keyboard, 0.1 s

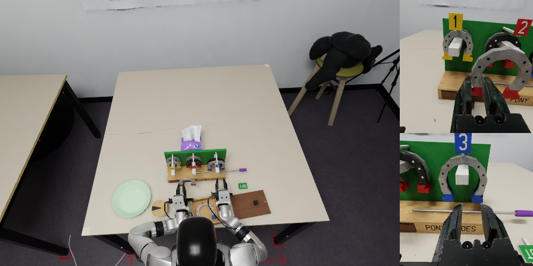R 89 1044 447, -5 1 100, 100 -5 5, 23. L -99 1035 418, -7 0 100, 99 -9 7, 12. Camera 1150, -1 82 57, 100 1 0

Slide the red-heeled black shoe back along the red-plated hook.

R> a20 r2 s2 j2 x1 L> a22 s1 x12
